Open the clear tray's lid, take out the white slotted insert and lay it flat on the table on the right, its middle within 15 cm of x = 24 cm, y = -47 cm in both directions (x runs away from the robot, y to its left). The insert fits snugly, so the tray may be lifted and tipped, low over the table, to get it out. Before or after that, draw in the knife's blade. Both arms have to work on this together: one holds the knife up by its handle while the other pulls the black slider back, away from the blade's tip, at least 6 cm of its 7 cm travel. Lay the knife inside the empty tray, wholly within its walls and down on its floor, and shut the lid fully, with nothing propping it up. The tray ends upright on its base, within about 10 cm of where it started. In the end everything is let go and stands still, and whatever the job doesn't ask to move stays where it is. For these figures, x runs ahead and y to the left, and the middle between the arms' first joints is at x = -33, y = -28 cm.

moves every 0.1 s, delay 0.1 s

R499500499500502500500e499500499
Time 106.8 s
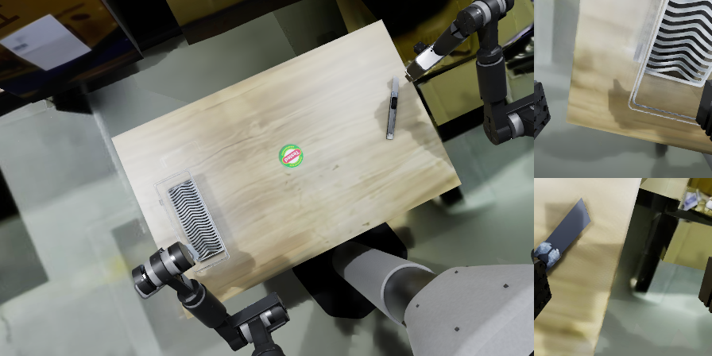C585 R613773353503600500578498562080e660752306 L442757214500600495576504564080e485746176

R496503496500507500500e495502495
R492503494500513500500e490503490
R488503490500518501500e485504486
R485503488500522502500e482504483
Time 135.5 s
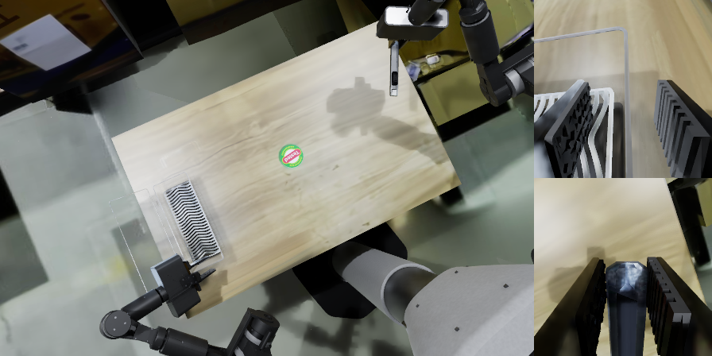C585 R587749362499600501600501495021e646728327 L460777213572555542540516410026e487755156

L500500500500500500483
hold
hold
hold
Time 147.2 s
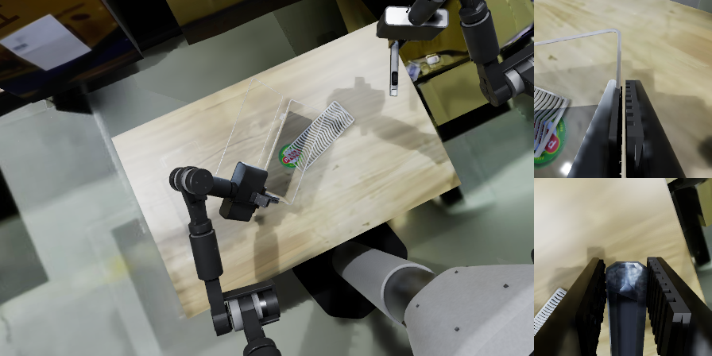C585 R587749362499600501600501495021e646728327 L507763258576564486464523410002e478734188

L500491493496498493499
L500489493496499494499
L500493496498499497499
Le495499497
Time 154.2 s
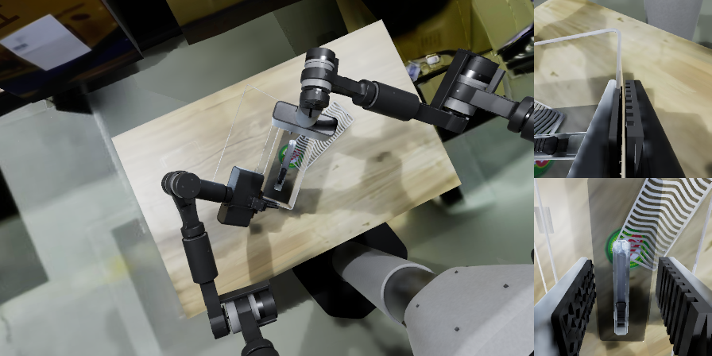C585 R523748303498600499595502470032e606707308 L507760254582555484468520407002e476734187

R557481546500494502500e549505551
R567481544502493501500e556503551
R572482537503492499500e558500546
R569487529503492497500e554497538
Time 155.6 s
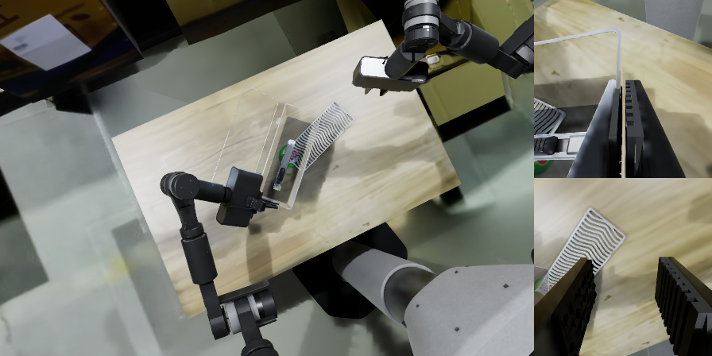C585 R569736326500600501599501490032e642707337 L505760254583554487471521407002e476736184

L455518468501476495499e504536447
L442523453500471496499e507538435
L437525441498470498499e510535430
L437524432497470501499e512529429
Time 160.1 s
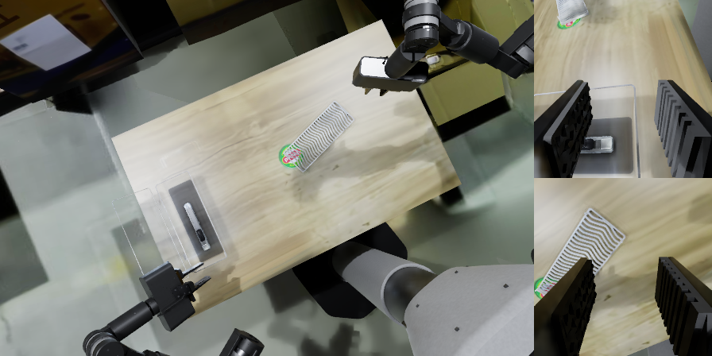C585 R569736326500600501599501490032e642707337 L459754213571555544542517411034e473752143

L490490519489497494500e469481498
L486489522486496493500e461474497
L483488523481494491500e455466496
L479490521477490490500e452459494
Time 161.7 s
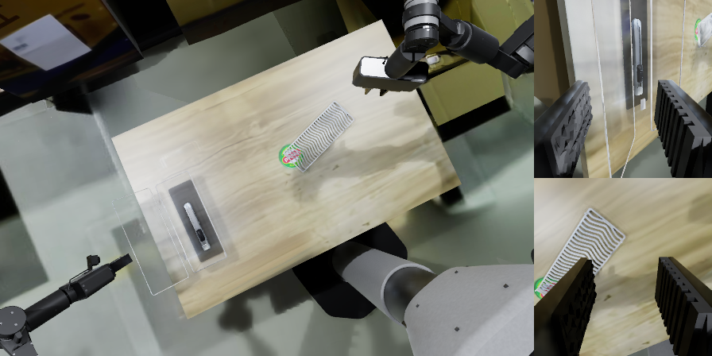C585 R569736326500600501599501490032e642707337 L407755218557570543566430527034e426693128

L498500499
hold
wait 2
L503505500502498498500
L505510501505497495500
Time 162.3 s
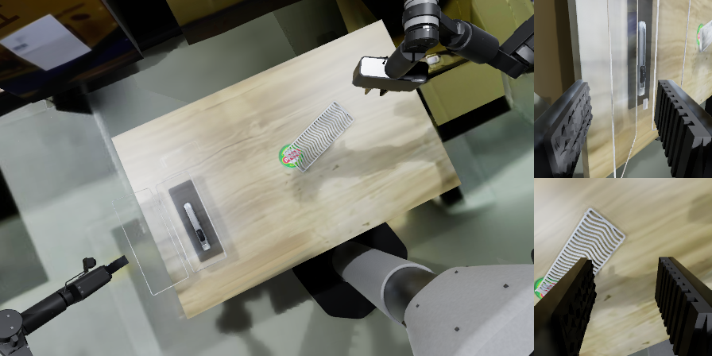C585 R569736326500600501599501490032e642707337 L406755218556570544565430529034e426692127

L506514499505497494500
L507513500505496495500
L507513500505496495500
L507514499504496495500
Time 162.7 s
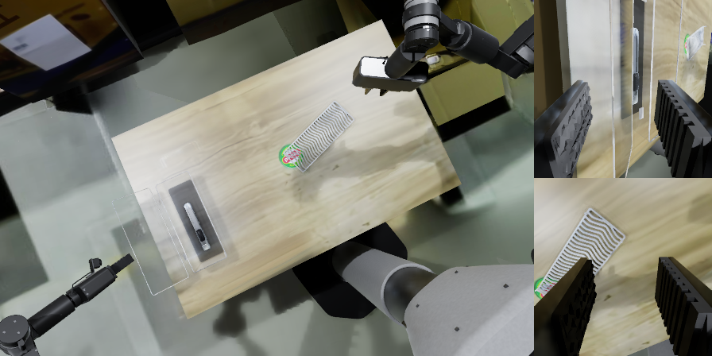C585 R569736326500600501599501490032e642707337 L408759218559562552558423527034e428697125

L509511502501499496500
L511509503498502498500
L511505506498503500495
L510503506497504500495
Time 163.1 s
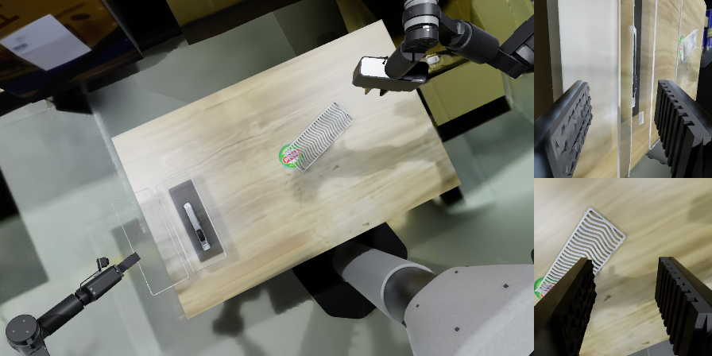C585 R569736326500600501599501490032e642707337 L412764220561559553554420526032e428699125

L509497505492506503494
L507490506489508506495
L505487505490509507494
L505486506490508506495
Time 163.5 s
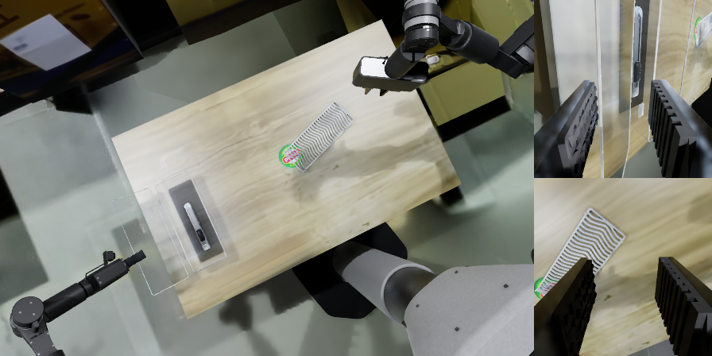C585 R569736326500600501599501490032e642707337 L415762220562568540561427531026e427696130

L507488506491505509500
L508488508493502512500
L508490504494501512500
L508490503494501512500
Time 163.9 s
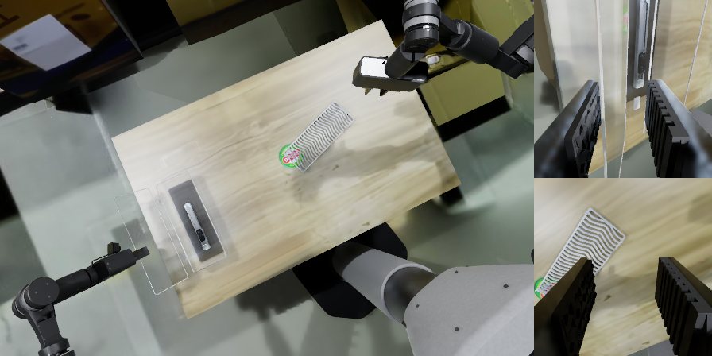C585 R569736326500600501599501490032e642707337 L419758223553581526572441536024e425690132

L508490503494501513495
L508490504494501513495
L509492504495501513500e500502501
L510493505495501513500e502509503
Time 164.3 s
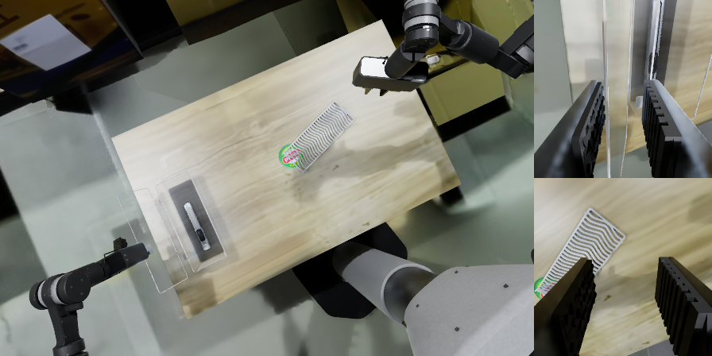C585 R569736326500600501599501490032e642707337 L421754224536592518582460541020e424685131

L513495506495501512500
L512494507496501513500
L512494506496501513500
L512495506495501513500e504517516
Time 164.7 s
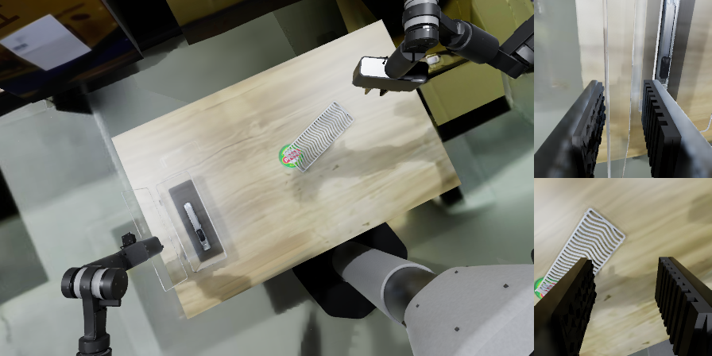C585 R569736326500600501599501490032e642707337 L425752226517598511588480544020e425686134

L512496506496501513500e507525518
L517500509497501511500
L516500507496501512500
L514498508497501512500e508520522
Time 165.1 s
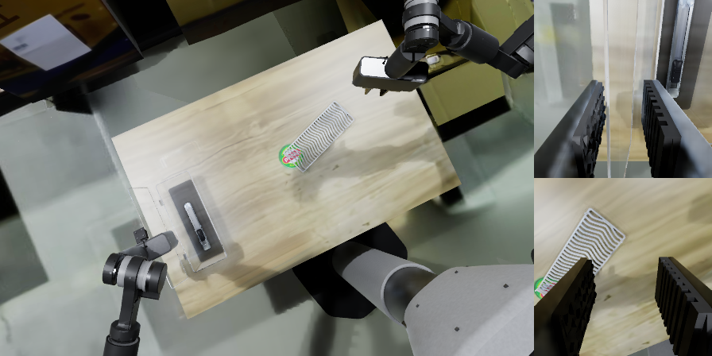C585 R569736326500600501599501490032e642707337 L430751228497600504589501545020e427692140

L514498508497501512500e511527524
L517502509497501511500
L515502508497502511500
L515502507497502511500e514524524
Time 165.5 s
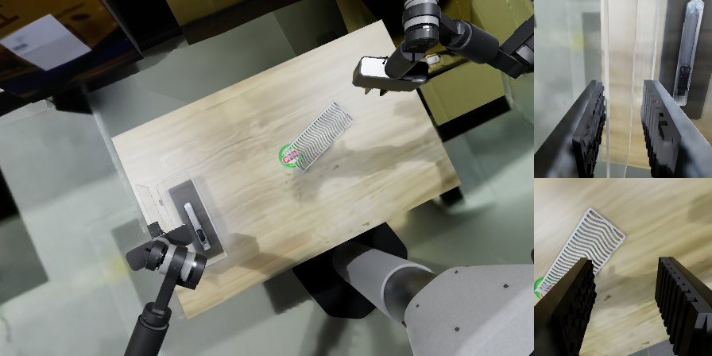C585 R569736326500600501599501490032e642707337 L434750231478598500588520544020e430699150

L514502507497502511500e518531526
L518506509497501509500
L515505508497501509500
L514504507497502509500e519523522
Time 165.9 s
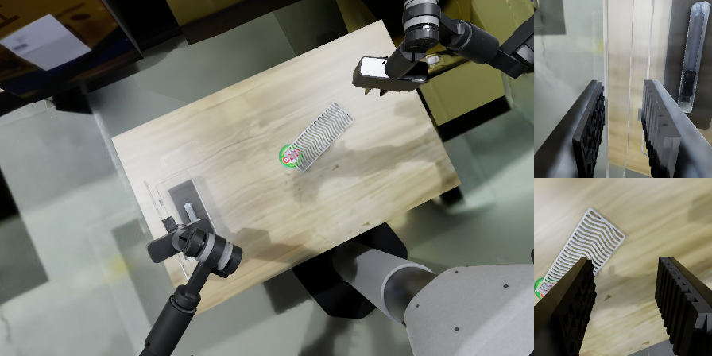C585 R569736326500600501599501490032e642707337 L439751233462592496583536542020e436707159

L513505507498502508500e522529519
L517509507498501506500
L514508506497501507500
L513507506497501508500e522522516
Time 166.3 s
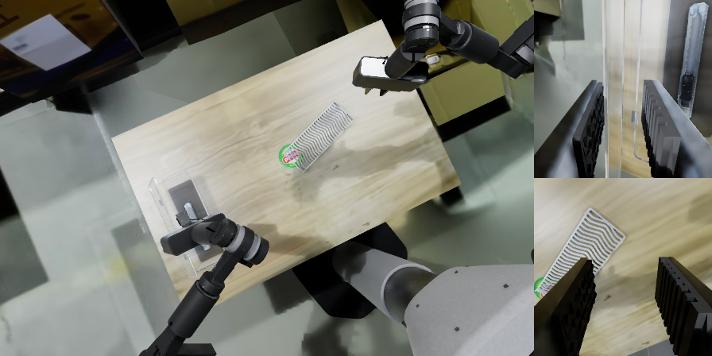C585 R569736326500600501599501490032e642707337 L444752235450587493578548539020e443715167

L513507507498501506504e525527514
L516511506498501504500
L512509506498501504500
L511509505498501503500e521520509
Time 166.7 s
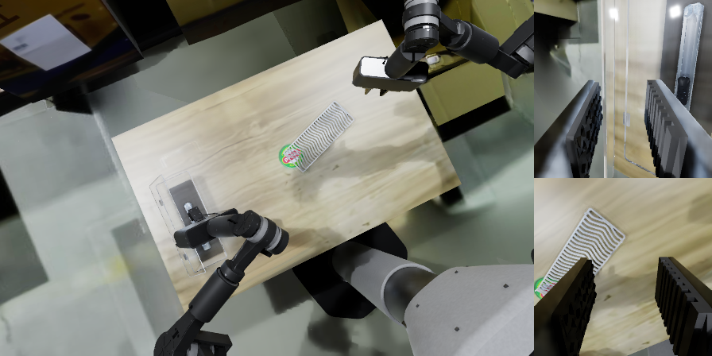C585 R569736326500600501599501490032e642707337 L448755238442581491574557537023e451722173

L511508505498500503500e525524507
L514512505498500502500
L512511505499500502505
L510510505499500502505e521518505
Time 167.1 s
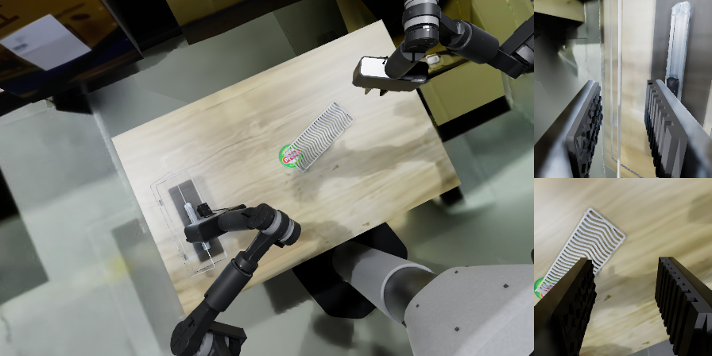C585 R569736326500600501599501490032e642707337 L453759240438577489570562535027e460730176

L510509505e525521504
L514511504499500501500
L513506505499500501505
L513503506500500500505e522514507
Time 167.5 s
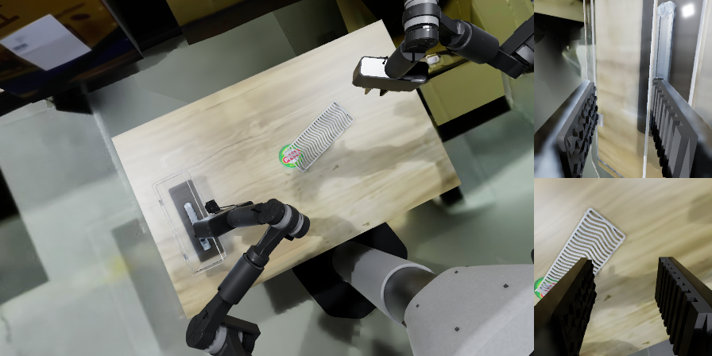C585 R569736326500600501599501490032e642707337 L456762242436576488569564534030e466735178

L512499506500500500506e524515506
L514499505500500499505
L509492505500500499507
L506489503500500499505e516507507
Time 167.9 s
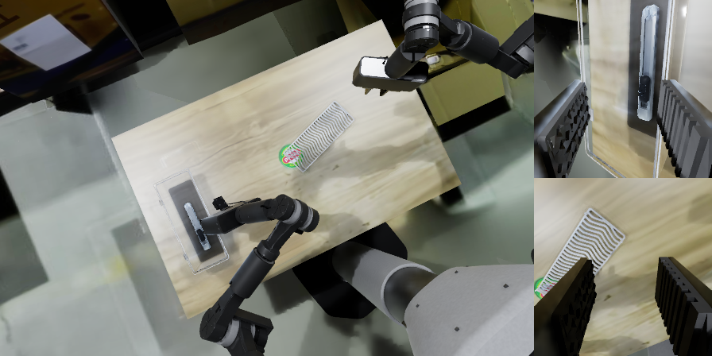C585 R569736326500600501599501490032e642707337 L461761244436576488569564535039e473738181

L504487503501500500507e518509506
L505489501500500499506
L504488501500500500508
L502486502500500500507e510501507
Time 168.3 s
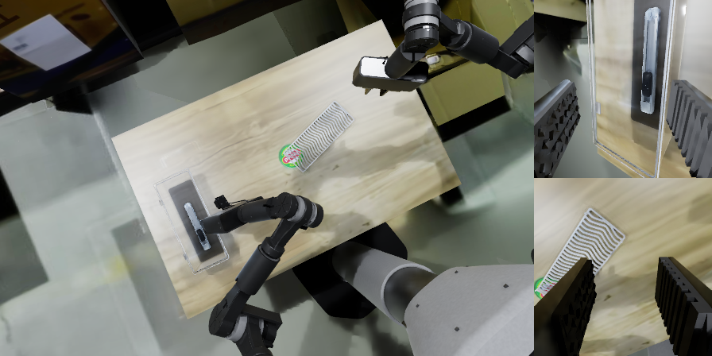C585 R569736326500600501599501490032e642707337 L462756244436576487569564534050e478740183

L502486502500500500508e512503507
L504488502501500499506
L502494501
L500498501
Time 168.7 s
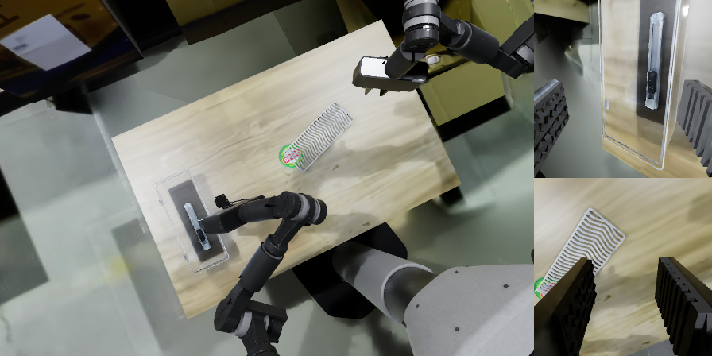C585 R569736326500600501599501490032e642707337 L463751245436576488569564534060e481739185

hold
hold
hold
hold
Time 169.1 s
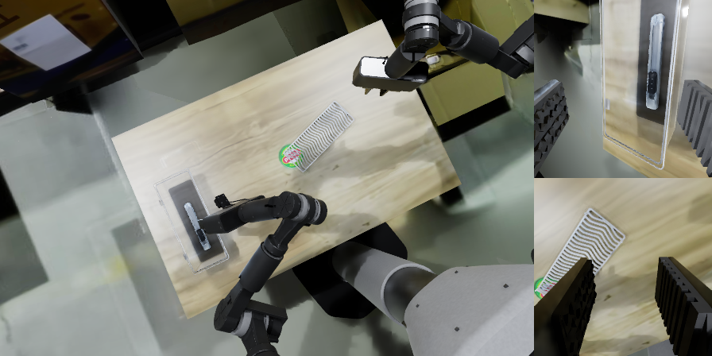C585 R569736326500600501599501490032e642707337 L463750245436576488569564535060e481739186

hold
hold
hold
hold
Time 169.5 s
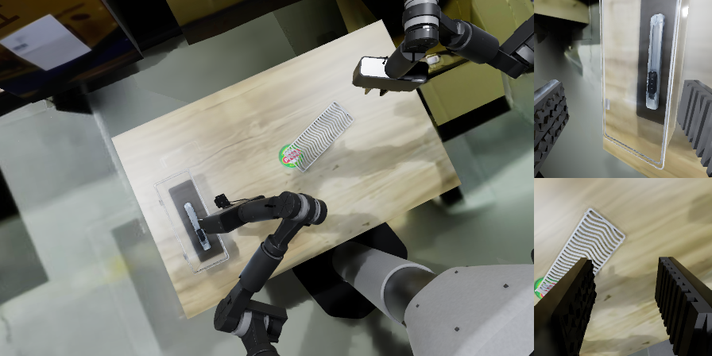C585 R569736326500600501599501490032e642707337 L463750245436576488569564535060e481739186

hold
hold
hold
hold
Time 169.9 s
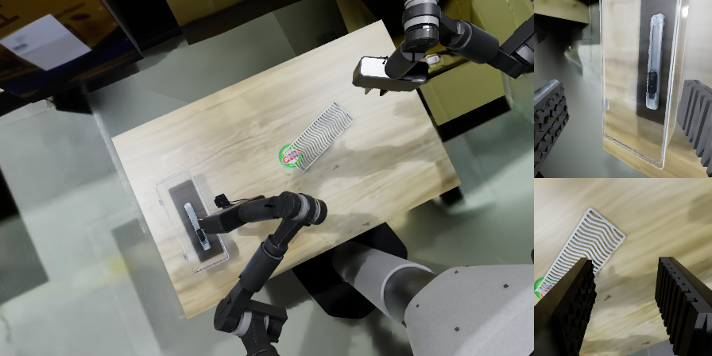C585 R569736326500600501599501490032e642707337 L463750245436576488569564535060e481739186

done
